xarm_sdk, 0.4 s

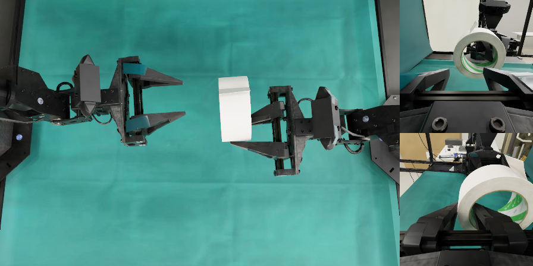R -22 -58 173, -5 99 -12, 100 6 5, 22. L 42 46 181, 10 -99 1, -99 -10 1, 51. Camera -141 15 773, 20 -1 -98, 1 -100 2
right.set_servo_cartesian([-21.5, -58.0, 173.2, 158.4, -82.4, 114.7])
right.set_gripper_position(287)
left.set_servo_cartesian([41.6, 45.6, 180.9, 31.4, -89.3, 64.3])
left.set_gripper_position(669)

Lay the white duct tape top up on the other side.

right.set_servo_cartesian([22.9, -97.3, 166.8, 156.1, -64.0, 113.0])
right.set_gripper_position(0)
left.set_servo_cartesian([37.9, 79.3, 196.4, 52.1, -89.6, 43.5])
left.set_gripper_position(678)
